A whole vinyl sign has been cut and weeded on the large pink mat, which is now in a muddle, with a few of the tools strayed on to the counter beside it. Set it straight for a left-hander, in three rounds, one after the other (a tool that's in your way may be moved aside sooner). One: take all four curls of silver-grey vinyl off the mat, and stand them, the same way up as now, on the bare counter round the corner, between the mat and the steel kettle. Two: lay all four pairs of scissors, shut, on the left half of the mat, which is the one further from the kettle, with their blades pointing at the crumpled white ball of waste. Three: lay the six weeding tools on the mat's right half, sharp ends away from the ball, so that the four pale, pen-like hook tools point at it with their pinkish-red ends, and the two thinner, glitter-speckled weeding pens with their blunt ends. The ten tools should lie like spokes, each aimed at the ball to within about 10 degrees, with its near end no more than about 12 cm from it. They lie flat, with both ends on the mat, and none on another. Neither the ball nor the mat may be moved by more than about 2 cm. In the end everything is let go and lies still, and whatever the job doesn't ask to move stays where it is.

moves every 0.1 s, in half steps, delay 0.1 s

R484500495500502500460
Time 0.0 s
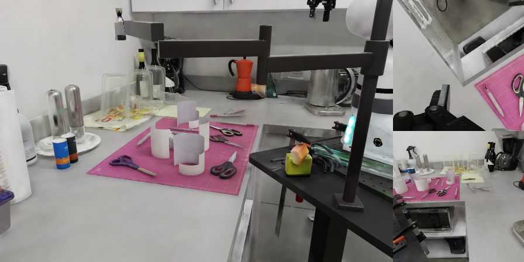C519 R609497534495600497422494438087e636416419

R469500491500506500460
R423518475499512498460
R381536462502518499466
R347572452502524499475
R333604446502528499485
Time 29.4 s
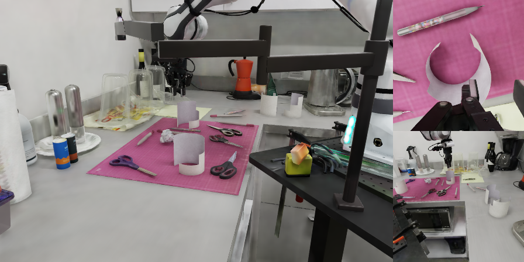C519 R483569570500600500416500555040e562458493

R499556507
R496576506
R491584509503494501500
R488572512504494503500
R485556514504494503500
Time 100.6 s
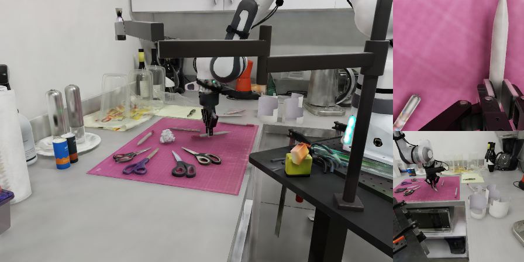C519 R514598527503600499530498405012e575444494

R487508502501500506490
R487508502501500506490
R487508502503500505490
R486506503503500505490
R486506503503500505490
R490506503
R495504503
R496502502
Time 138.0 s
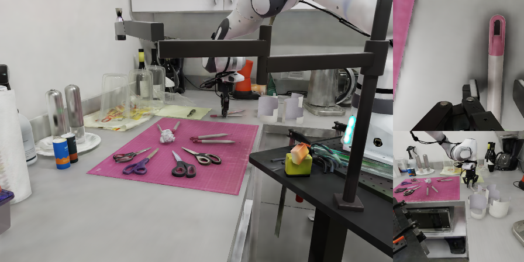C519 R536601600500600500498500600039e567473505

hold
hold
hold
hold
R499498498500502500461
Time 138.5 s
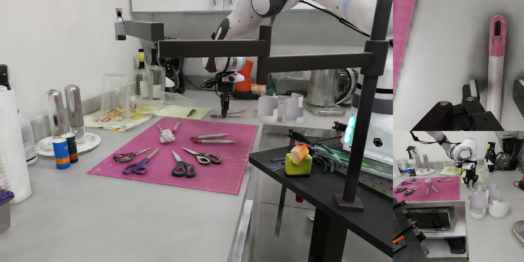C519 R536601600500600500498500600039e567473505

R499498498500502500461
R499498498500502500464
R501500497500500500474
R503502496499500498484
R503500496499500498487
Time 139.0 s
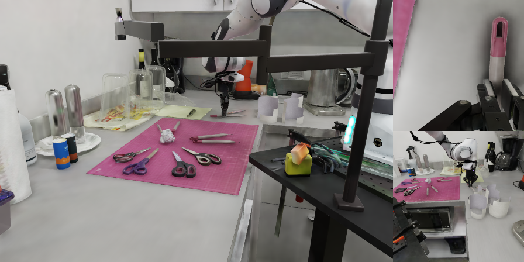C519 R535601601500600500498500600013e567473505

R502490495499500498487
R500478491499500498487
R484452463499490498490
R471428436499480498490
R453426391499468498490
R447432359501458497490
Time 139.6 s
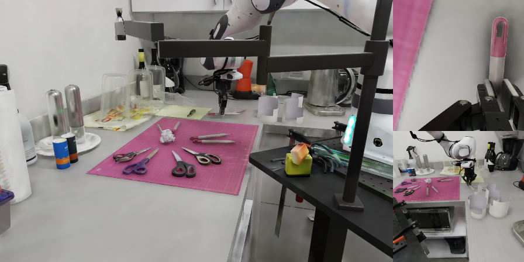C519 R530596596498600500491500600013e565468501

R445454338500452496490
R448470325500448496490
R450480326500448496490
R453484331503448496490
R457492339503448496490
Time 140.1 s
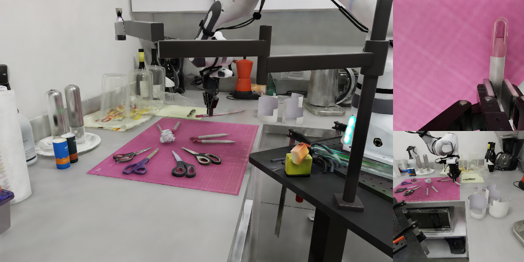C519 R514592566499600499461500592012e560455487

R457500343503448496490
R467512369501456497490
R476522396501462497490
R493524441503474496490
R507526474503484496490
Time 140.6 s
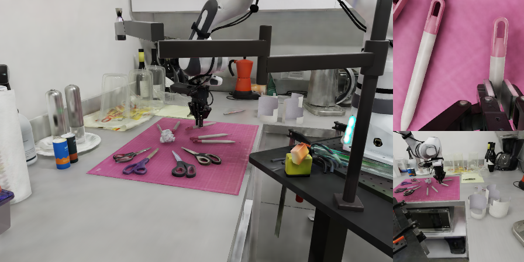C519 R504596541499600499439501579013e557451478

R514520497504490498490
R514520506504494498490
R511514508
R508510507
R505506506
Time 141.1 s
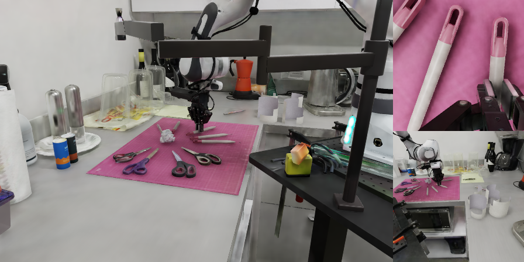C519 R505599540500600499437500578013e556452478

R505504506
R505504506
R505504506
R504502505
R504502503
hold
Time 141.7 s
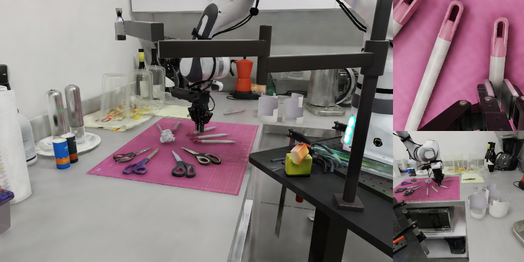C519 R505600541500600500436500577013e556452478

hold
hold
hold
R500498500500500500517
R500498500500500500517
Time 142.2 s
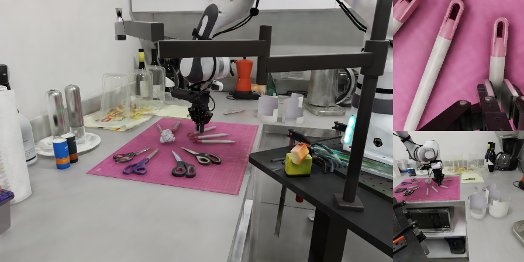C519 R505600541500600500436500577013e556452478

R500488500500500500517
R500480500500500500509
R508450512
R515422522
R538402555499504498500
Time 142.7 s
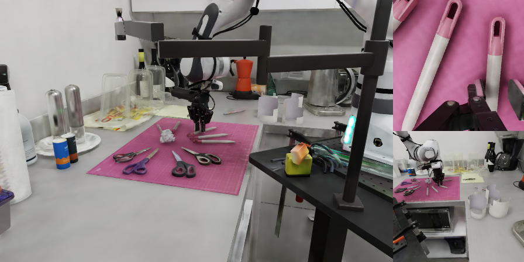C519 R505597543499600502435498576030e558450479

R560392577496506497500
R579412602495506498507
R590436616495506498507
R590464625495506498505
R585482628495504498500
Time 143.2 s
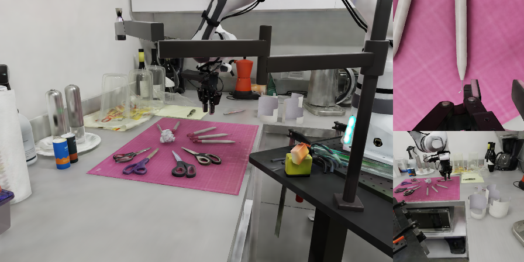C519 R519583563499600502439498579037e565445484

R578492631495504498500
R571500637
R569504640496502497500
R568508643496504497500
R566508644
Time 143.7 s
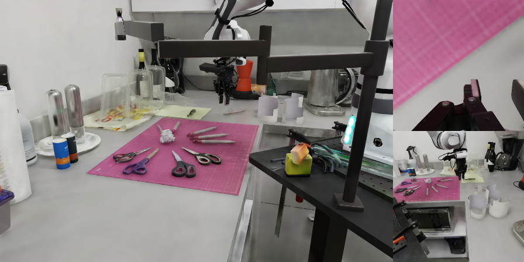C519 R536581588499600502442498582037e572450497

R567508645496502497500
R560508640496502497500
R557508635
R536508605496500497500
R521508579
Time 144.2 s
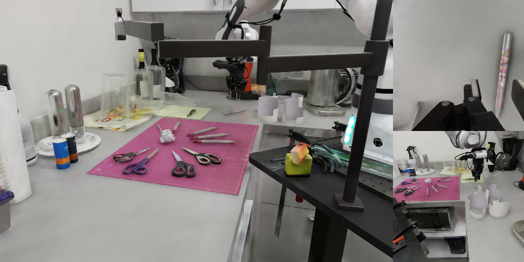C519 R552581613499600501446499584037e578461508

R500508545
R486506522
R482502509
R484500503
R487498502
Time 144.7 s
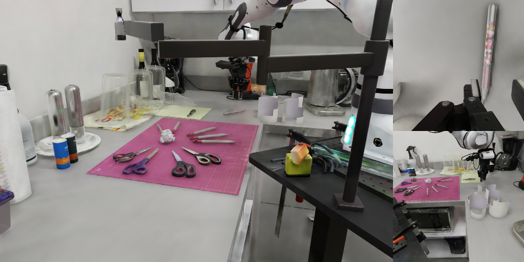C519 R553583618499600501445499584037e580468513

R492498502
R496500502
hold
hold
hold
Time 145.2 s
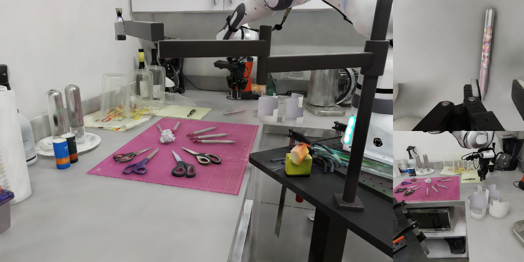C519 R551582619500600500444500583037e580469513

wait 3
R494514496501504502500
R489530492501508502500
R487552491501510502500
R486566494501510502500
R484566499504510503500
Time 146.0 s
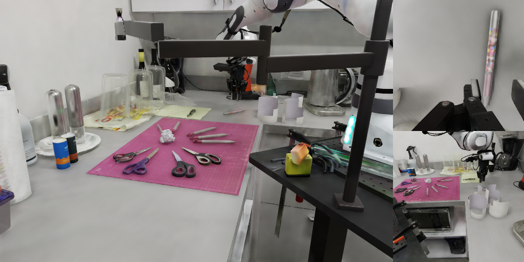C519 R552587617502600498446503584037e579472513

R483548506504508505500
R484538508505506506500
R485532510504506507500
R485528510504506507500
R485528510504506507500
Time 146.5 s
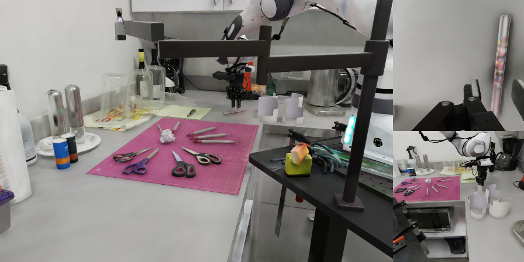C519 R551595616503600499447503585037e578477514

R487526511504506507500
R487520511504506507500
R487520511504506507500
R487520511504506507500
R487522511504506507500
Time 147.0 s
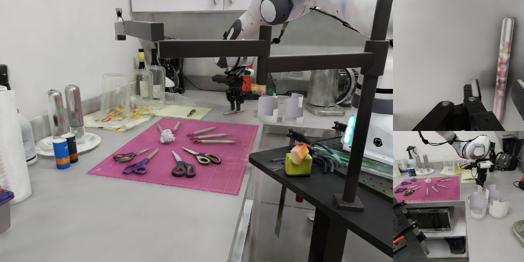C519 R551599616504600499447503585037e578480514

R489518510504506509500
R490514512503504510500
R489508510503504510500
R487504511502504508500
R487504509502504508500
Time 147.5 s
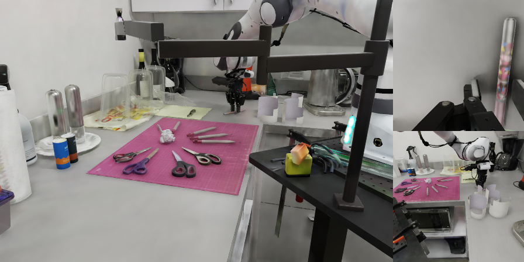C519 R551600616504600499447503585037e578481515

R488504508502504508500
R492504506502504508500
R495504504503504505500
R497502504
hold
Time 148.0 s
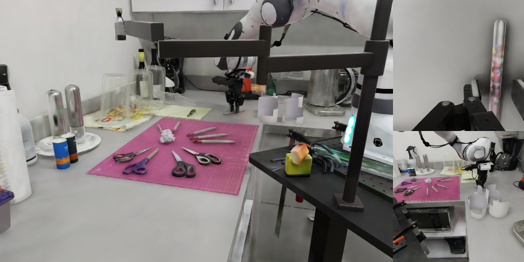C519 R550601618500600500449500586037e579482515

hold
hold
hold
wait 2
R501500497499500498463
R501500497499500498463
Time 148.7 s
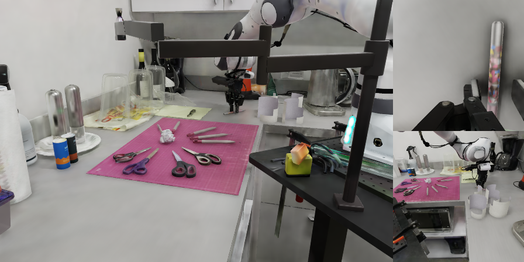C519 R549601618499600500449499586033e579482515

R501500497499500498466
R501500497499500498476
R503502496499500498486
R503502496499500498490
R502490495499498498490
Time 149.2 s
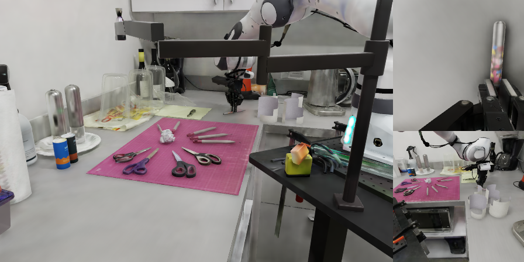C519 R549601618499600500449499586010e578481515

R499480494499498498490
R483456470499494498490
R466432450499490498490
R443424415499482498490
R427426387499476498490
R418446364499472498490
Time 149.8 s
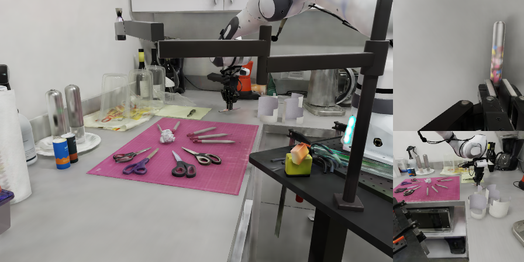C519 R539594610499600500445499583010e574474510

R419464353499468498490
R422478349499466498490
R425482352499466498490
R424482354499466498490
R422478360502464499490
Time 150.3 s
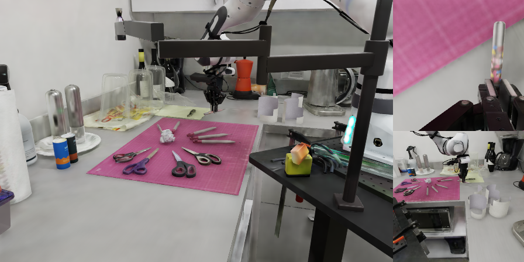C519 R519593585500600500432500573010e565462498

R421478361502464499490
R420478363500464500490
R421490367500466500490
R423502375500468500490
R442514399502474499490
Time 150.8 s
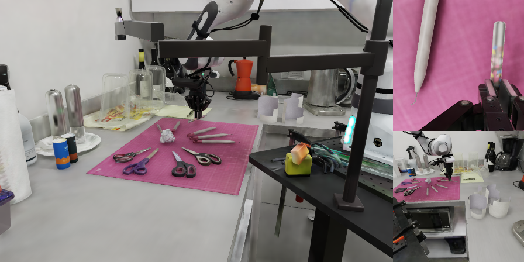C519 R500593559500600499419500558010e559457487

R458524423502478499490
R482526460502486499490
R497528486503492501490
R506524504504494500490
R505518506
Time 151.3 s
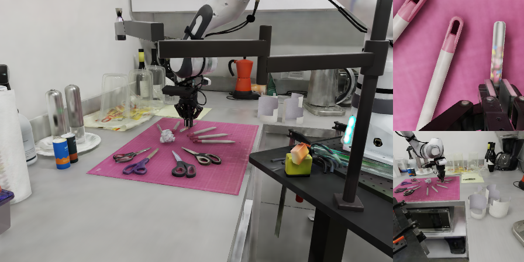C519 R494599549500600499415501552010e555458483

R503508505
R500502504
R498498505
R498498505
R498498505
R498498505
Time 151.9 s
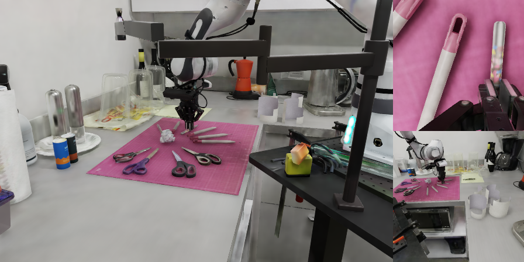C519 R495600549500600500415500552010e555460483

hold
hold
hold
hold
hold
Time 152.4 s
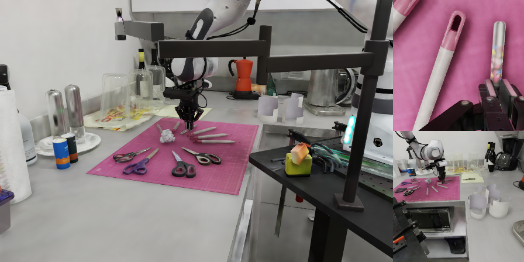C519 R494600550500600501414500551010e555460484

hold
hold
R501498497498500501517
R501496497498500501517
R501484497498500501517
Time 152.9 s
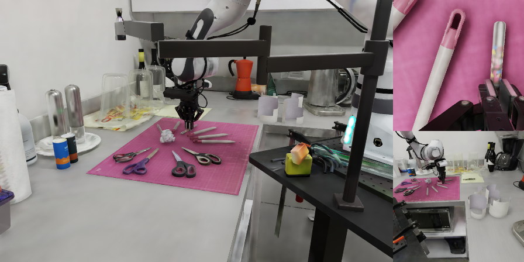C519 R495600550500600501414500551019e556459484

R501472497500500500508
R514434484
R532400469
R560368446
R584348426
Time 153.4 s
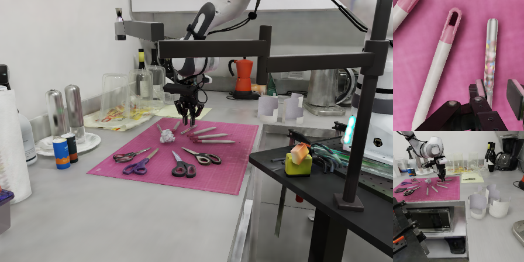C519 R495591550498600502414498550027e559452482

R582344426496500495540
R572348433496502495540
R554378451496502495540
R541410465496504495540
R532450473497506495539
